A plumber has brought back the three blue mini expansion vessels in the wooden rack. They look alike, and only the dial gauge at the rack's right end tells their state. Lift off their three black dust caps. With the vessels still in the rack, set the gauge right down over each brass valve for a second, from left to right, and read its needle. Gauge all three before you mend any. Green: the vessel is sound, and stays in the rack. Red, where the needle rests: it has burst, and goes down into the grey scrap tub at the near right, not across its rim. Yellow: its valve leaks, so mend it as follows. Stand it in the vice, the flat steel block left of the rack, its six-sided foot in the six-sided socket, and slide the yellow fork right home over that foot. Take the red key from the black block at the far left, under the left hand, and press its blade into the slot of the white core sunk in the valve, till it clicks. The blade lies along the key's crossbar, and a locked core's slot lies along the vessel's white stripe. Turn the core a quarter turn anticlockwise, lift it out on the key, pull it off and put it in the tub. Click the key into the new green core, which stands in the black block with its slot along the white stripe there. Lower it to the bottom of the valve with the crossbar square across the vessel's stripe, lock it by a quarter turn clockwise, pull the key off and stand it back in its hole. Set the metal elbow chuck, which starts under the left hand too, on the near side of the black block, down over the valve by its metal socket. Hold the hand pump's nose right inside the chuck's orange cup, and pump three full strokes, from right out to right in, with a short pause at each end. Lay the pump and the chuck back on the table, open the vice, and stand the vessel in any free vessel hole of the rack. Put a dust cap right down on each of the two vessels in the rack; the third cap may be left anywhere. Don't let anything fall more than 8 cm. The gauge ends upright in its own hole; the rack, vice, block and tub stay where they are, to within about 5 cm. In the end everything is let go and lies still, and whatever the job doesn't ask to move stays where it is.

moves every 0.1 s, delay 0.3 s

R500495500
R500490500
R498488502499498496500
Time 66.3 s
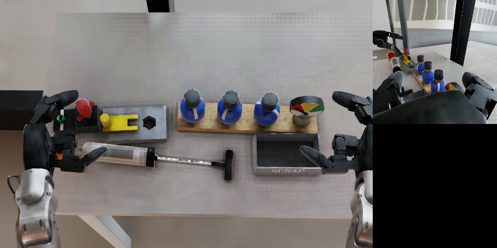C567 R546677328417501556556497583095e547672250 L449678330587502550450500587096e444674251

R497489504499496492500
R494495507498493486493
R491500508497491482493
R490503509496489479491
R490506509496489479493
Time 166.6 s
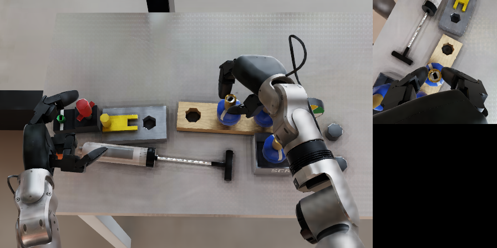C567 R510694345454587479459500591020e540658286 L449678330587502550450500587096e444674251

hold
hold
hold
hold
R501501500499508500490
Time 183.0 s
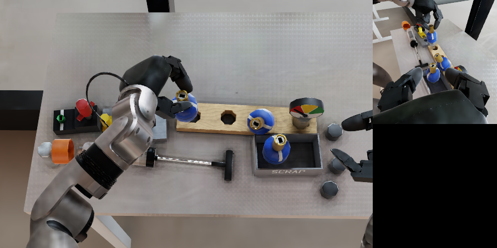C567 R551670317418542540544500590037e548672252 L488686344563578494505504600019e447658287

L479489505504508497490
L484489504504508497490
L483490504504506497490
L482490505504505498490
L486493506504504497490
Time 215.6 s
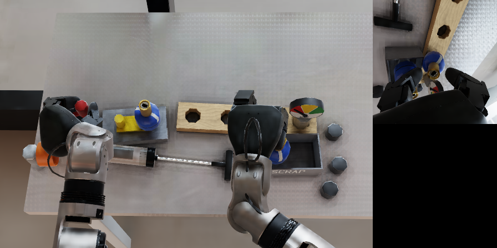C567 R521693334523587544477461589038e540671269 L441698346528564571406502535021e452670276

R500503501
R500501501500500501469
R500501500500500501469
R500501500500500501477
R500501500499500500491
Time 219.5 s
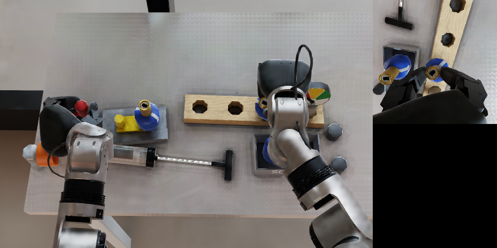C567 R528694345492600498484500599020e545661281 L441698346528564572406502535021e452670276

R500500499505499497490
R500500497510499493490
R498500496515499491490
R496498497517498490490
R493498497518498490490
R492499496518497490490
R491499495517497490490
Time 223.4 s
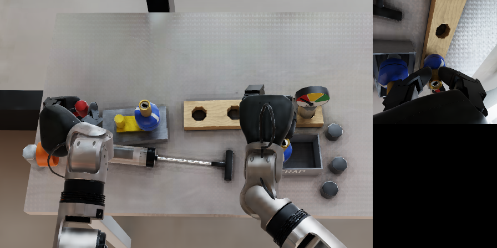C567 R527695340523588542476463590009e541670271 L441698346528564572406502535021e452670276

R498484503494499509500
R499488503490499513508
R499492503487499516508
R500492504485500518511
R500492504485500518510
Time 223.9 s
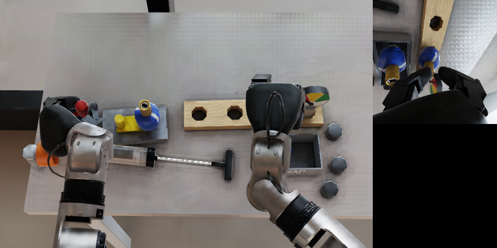C567 R528687341519590539480465591009e545667273 L441698346528564572406502535021e452670276

R501493504485500518515
R501493504485500518513
R501493504485501518517
R502493504485501518514
R503494504485501517517
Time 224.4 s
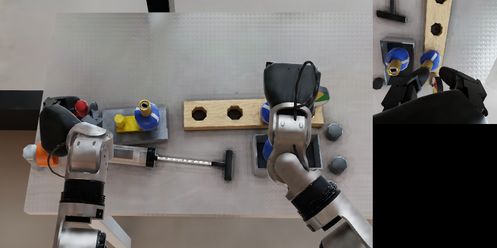C567 R530684343496598519488480597016e548663277 L441698346528564572406502535021e452670276

R503493505486500517514
R501496503490500512511
R499498501495499507508
R498499499499499503507
R497498500500498501506
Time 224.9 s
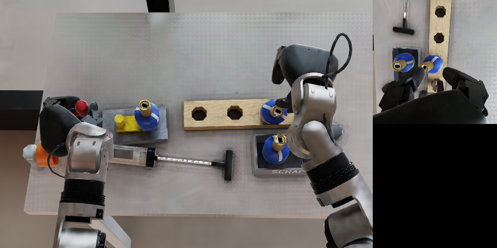C567 R532681345473596500494499600029e549659281 L441698346528564572406502535021e452670276

R497498500501499501505
R497498500500499501505
R498498500501499501505
R498499500500499501505
R499499501501499500505
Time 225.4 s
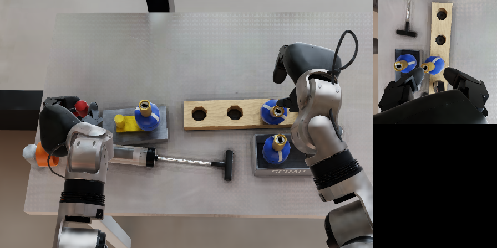C567 R532681345470595497494501600032e549658282 L441698346528564572406502535021e452670276

R500500500
hold
hold
hold
hold
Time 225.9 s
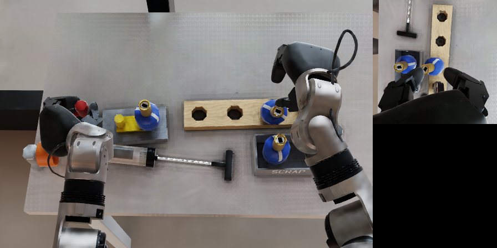C567 R531681345469595497493501600033e550659281 L441698346528564572406502535021e452670276

R501502497505496498505
R501503495510491495505
R500503493514487493505
R498501494516485493505
R497502493517485493505
R497502493517484493505
R497502492517485493505
R497502492517484493505
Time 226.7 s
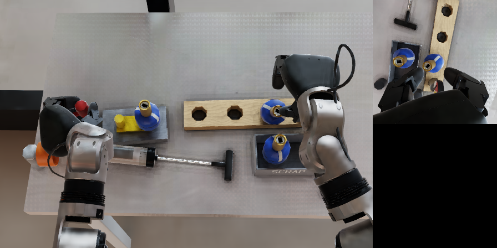C567 R532683342477597509479486597033e553661275 L441698346528564572406502535021e452670276

R497504493515486494505
R497505495512488495505
R498504496508493497505
R500507498503497498505
R501509498501499499505
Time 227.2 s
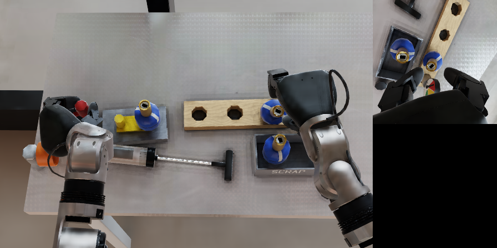C567 R532685339483595528457468584034e558662268 L441698346528564572406502535021e452670276

R501511499500499500505
R501508499499500500505
R500506499498500501505
R500503499499500501505
R500503499
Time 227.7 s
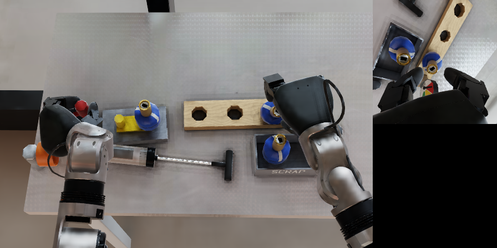C567 R531687338485593532451464580034e559663266 L441698346528564572406502535021e452670276

R500502499
R500503499
R500502499
hold
hold
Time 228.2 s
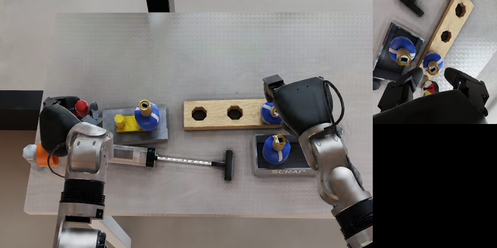C567 R531687338484593532451464580035e558663266 L441698346528564572406502535021e452670276

hold
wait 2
R500505502
R500509504
R500511506
R499507504
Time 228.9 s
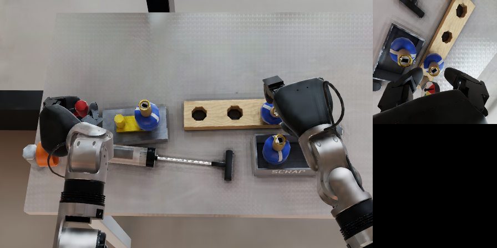C567 R531688338484594532451465580035e558663266 L441698346528564572406502535021e452670276

R499507503
R499506503
R499507504
R499507504
R499507504
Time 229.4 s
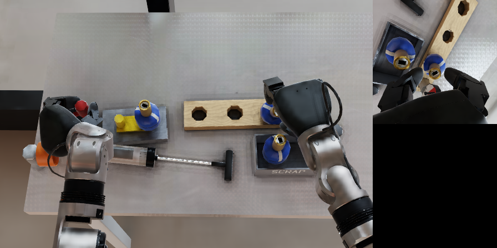C567 R532692340483594531452465581035e557663267 L441698346528564572406502535021e452670276

R499504502
R498502501
R498500501500499499472
R498500501500500499472
R499499501500500499479
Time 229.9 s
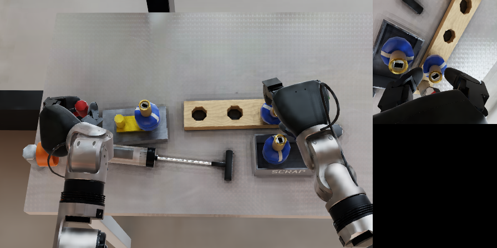C567 R532695341483594531452465581035e556664269 L441698346528564572406502535021e452670276

R499499500500499499492
R499499500500499499492
R499499500500499499492
hold
hold
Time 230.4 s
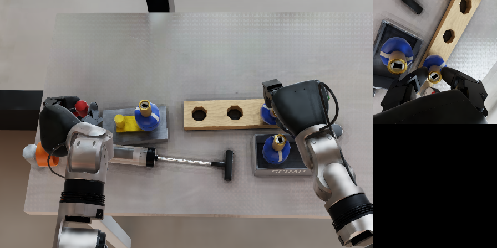C567 R532695341484594531452465581019e556664269 L441698346528564572406502535021e452670276

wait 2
R500497504494500500490
R500495508488499500490
R500494511484500501490
R501495512483500501490
R501497508488501501490
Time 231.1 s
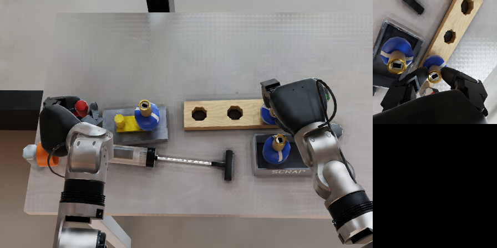C567 R531694341485595527451470581019e555663270 L441698346528564572406502535021e452670276

R501499507490501501490
R501500507489501501490
R500500509487501501490
R501502507489502501490
R501505504491502501490
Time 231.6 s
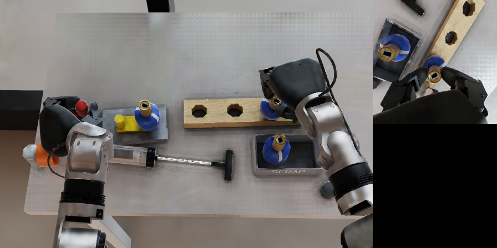C567 R531692345485599507449486585019e554658278 L441698346528564572406502535021e452670276

R500507503493502501490
R500508501495501501490
R500508499496501501490
R501508497497501500490
R501507497497502500490
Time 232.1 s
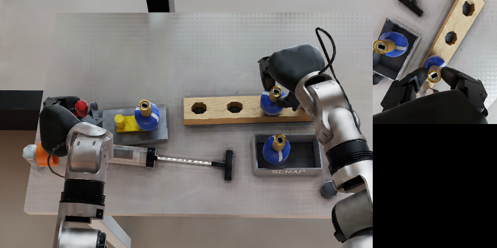C567 R531692349485599496450496586019e551654285 L441698346528564572406502535021e452670276

R501507497497502500490
R501507497497502500490
R500507497497502500490
R500507497497502500490
R501507497
R501507497
R501507497
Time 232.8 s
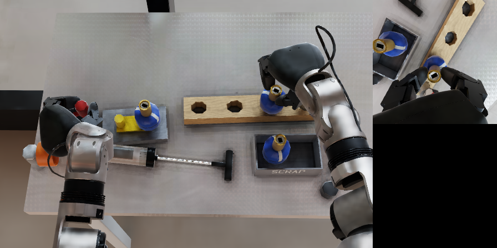C567 R531692349485599495450497586019e550654286 L441698346528564572406502535021e452670276

R501506497
R501505497
hold
R499498501
R499498501
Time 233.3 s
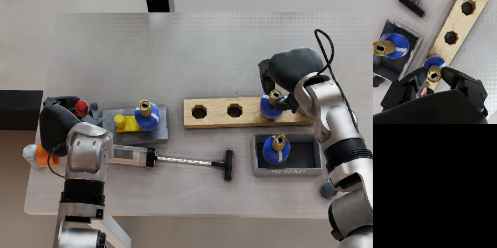C567 R531694348485599492451499587019e550654285 L441698346528564572406502535021e452670276

R499498501
R499498501
hold
hold
hold
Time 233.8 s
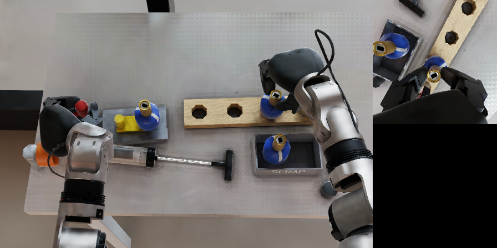C567 R531694348485599492451500587019e550654285 L441698346528564572406502535021e452670276

hold
hold
hold
hold
R501499503 L500500500500500500523
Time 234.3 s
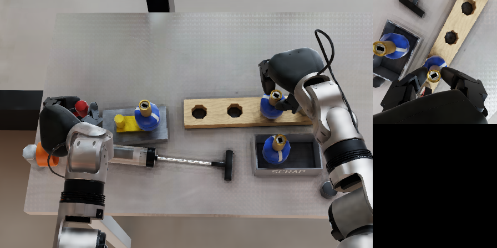C567 R531694348485598492451500587019e550654285 L441698346528564572406502535021e452670276

R501499504 L500500500500500500523
R502500506 L500492500500500500517
R502501506 L500484500500500500512
R501500505501500500527 L501480500500501501508
R500500503501500500527 L499480499499501501506
R500492502501500500521 L501482498496504504505
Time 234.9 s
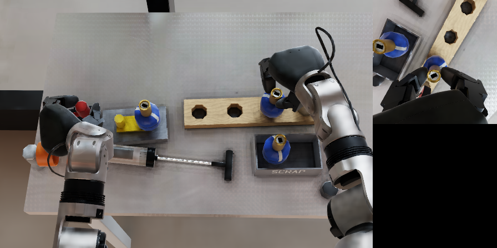C567 R532694349485598491451500587019e549653286 L442697346528564571406502535031e452669276

R501486499500500500514 L503483497494507506505
R500478497500500500510 L507490496491512510500
R500477496499500500507 L510495496489515511500
R501480492499502502506 L511499496488516513500
R503484488499505505505 L511501496488516513500
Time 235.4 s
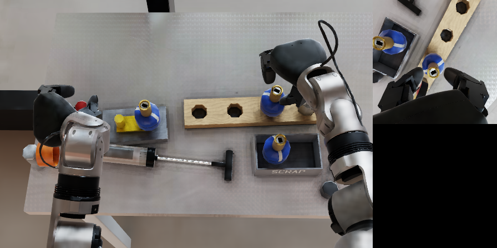C567 R532690350484599494451498587034e550652287 L442689346529568567409498541033e450668278

R506488485499509509505 L511503496488515513500
R508489485499511512505 L510503496488515512500
R511490484499514515505 L510503495488515512500
R513490483499516517500 L508503495487515513500
R514489482499516518500 L509503495487515513500
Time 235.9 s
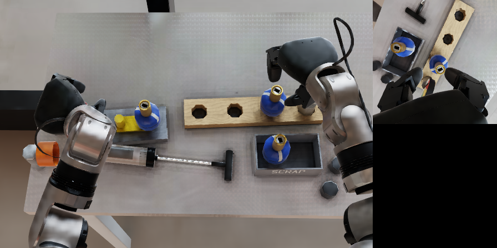C567 R533682346477597494456495590036e555654282 L447687345528583549423489563033e445663281

R514489483499516518500 L509503495487514513500
R515489482499517517500 L507504495487514513500
R515490482499517517500 L506504495488514513500
R514490482499517518500 L505504495488513513496
R514491482499516518500 L507504495488513513500
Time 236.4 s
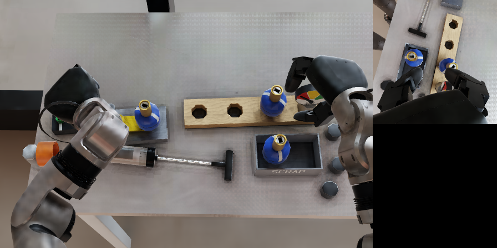C567 R538679338452588500479489597037e559659271 L452687344520594528444488582033e442656287

R514492481499516518500 L506504496488513513500
R515492480499516518500 L504504496488513513500
R515492480498517518500 L503509497489512512500
R515493480498517517500 L503513498490510511500
R513495482498515516500 L500517499494505507500
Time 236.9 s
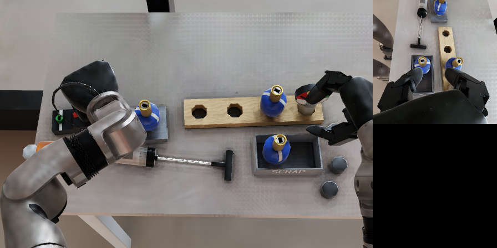C567 R543675330432572514507488599037e559664261 L457687343505599509467493594033e442648292

R512496484498513513500 L498517501498501503500
R510498486498510511500 L497514503e504503500
R507501489497507507500 L496507505502498500500e503500501
R505502490497506506500 L497506503
R505503490497505506500 L498505503
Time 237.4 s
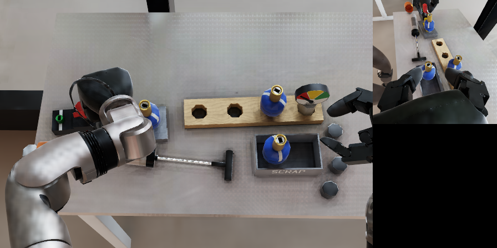C567 R548671323421554530531492595037e556668254 L459694341494600498481501598033e445645295

R505503490497506507500 L498505504
R505503490497506507500 L497506503
R505503490497506506500 L497506503
R504504490497505505500 L496505503
R502505493497503503500 L497501504
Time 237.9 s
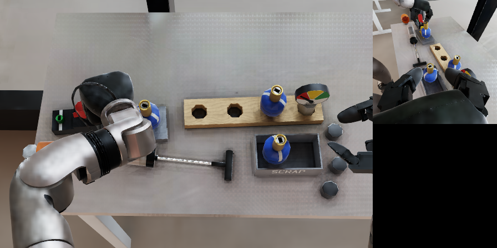C567 R551669320419546537539496592037e554669251 L459697341494600497480501598033e446646295

R500505495497501501500 L497499505503498500500
R500506496 L496498504
R500506496 L497497504
R500506496 L497496504
R500506497 L497496504
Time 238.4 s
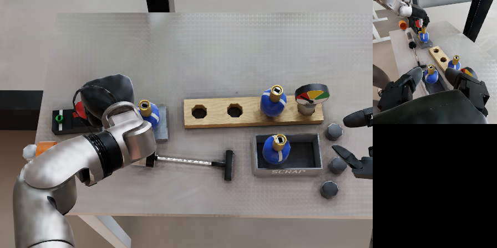C567 R552669318419541541544499590037e553670250 L459699341494600498480501598033e447647294

R500505498 L497497503
R499503498 L497498502
R500503499 L498499501
hold
hold
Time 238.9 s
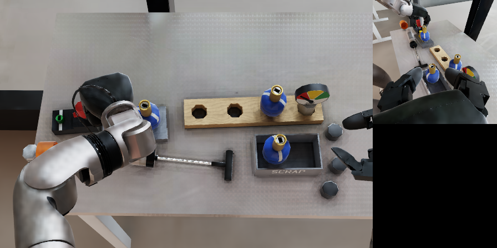C567 R552670317418542540544500590037e553670249 L459699342495600499479500598033e447648294

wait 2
L500507499
L500513499
L500511500
L502510500
L502510500499501500500
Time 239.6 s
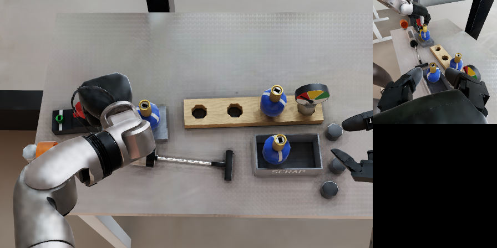C567 R552670317419542540544501590037e553670249 L458700342494600499478500598033e447648294

L502511499
L501508500
L501506499
L502503499
L502502498499502500477
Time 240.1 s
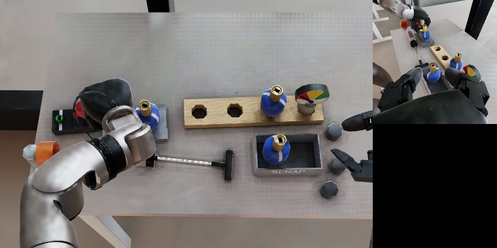C567 R552670317419542540544501590037e553670249 L458704342495600499478500597033e449651293

L503502498499502500477
L503502498500501500483
L501502499500500500494
L501501499500500500495
L501501499499500500495
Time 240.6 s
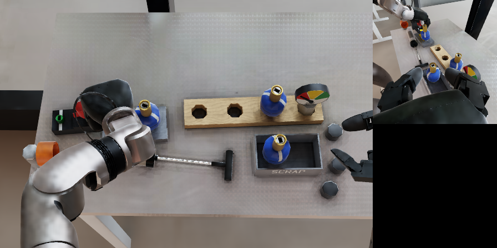C567 R552670317419542540544501590037e553670249 L458705342495600499479500598017e449651293

L501501499499500500495
L504502499499500500504
L506502499
L508501499
L509501499
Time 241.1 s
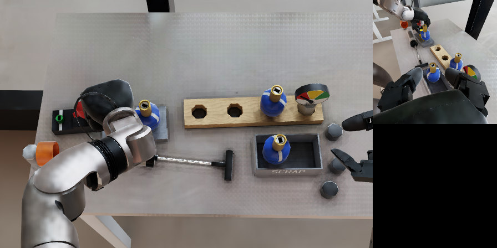C567 R552670317419542540544501590037e553670249 L458705342494600499478499598017e449651293

L507501499
L505501499
L505501499
L505501499
L505501499
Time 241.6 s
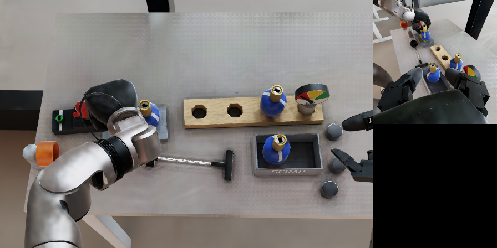C567 R552670317419542540544501590037e553670249 L459705342493600499478499597017e451651293

L504501499
L504501499
L503501500
L503500500
L503500500
L502500500
L502500500
L502500500
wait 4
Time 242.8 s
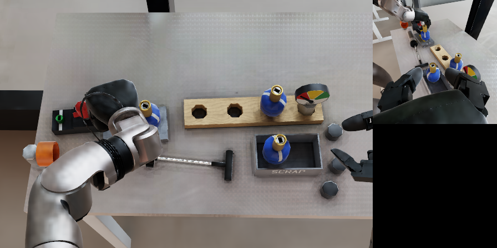C567 R552670317419542540544501590037e553670249 L460705342493600499478499598016e451651293

L500500500500500500520
L500500500500500500520
L498500500500500500514
L490497502502498503510
L490498502502498503508
L494498502501499502507
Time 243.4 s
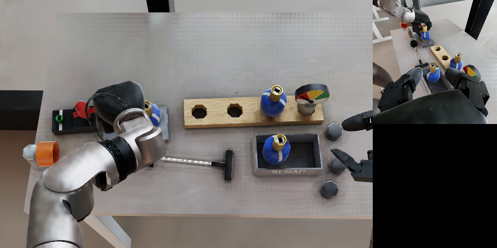C567 R552670317419542540544501590037e553670249 L463706341497600497481502598021e452652293

L496499502501499501506
L497499502501500501505
L499499501501500500505
L500492500500500500505
L500484500500500500505
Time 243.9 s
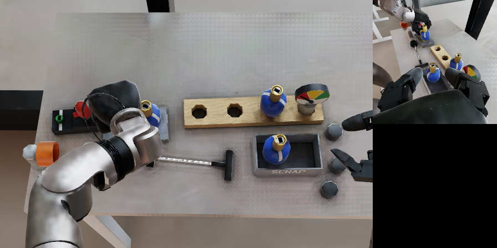C567 R552670317419542540544501590037e553670249 L461705341495600498479501598026e451651293

L498474500501500497506
L498470499501499493506
L495473500502499486507
L495479501504499481506
L493486502505499477507
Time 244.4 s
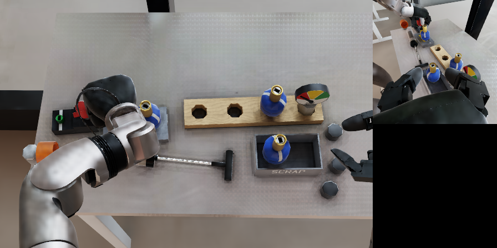C567 R552670317419542540544501590037e553670249 L459699342494600500479499598026e447649293

L495490503506500476506
L494490505507500476507
L494490505507500476507
L494490505507500475508
L493490506507499475507
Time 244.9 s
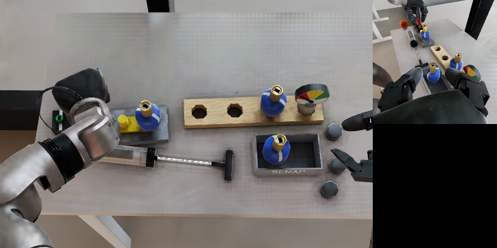C567 R552670317419542540544501590037e553670249 L453693342519598506475499597029e434645288

L493489506507499475507
L490488506507498476507
L488489506507498476508
L489488506508498478507
L492489506506499483506
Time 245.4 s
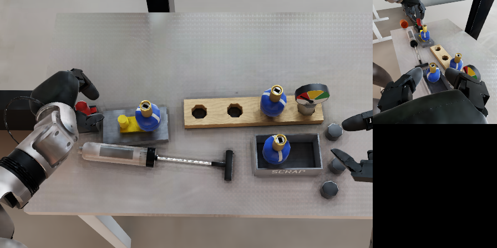C567 R552670317419542540544501590037e553670249 L448692343549586513473501596032e426646281

L493490505506499486506
L493494504505498486506
L494496503504498488506
L497498503503499492505
L499501502502499495505
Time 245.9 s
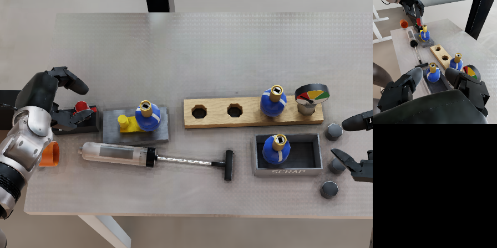C567 R552670317419542540544501590037e553670249 L443690344568571519472501596035e424647277

L500504501501499496505
L500502501501499497505
L500499501501499497505
L499498501500499498505
L500498501500499498505
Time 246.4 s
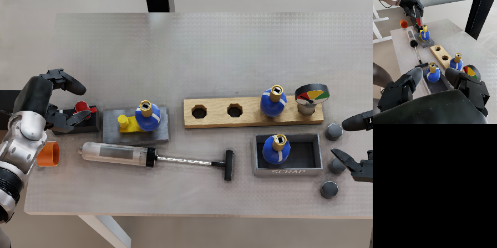C567 R552670317419542540544501590037e553670249 L443691344573565522471500596036e425649276

L500498501
L500497501
L500497501
hold
hold
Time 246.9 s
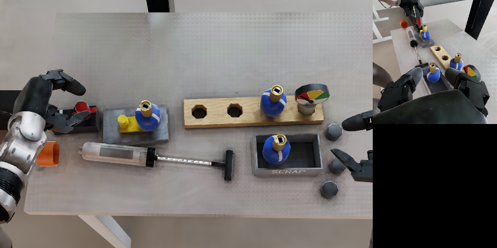C567 R552670317419542540544501590037e553670249 L442691345573564522471501596036e425649276

hold
hold
L499506501
L498511501
L497514502
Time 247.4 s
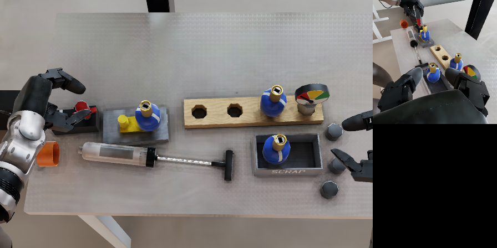C567 R552670317419542540544501590037e553670249 L442691345574563522471501596036e425649276

L498510500
L499509499
L499508499
L499511499
L499511499
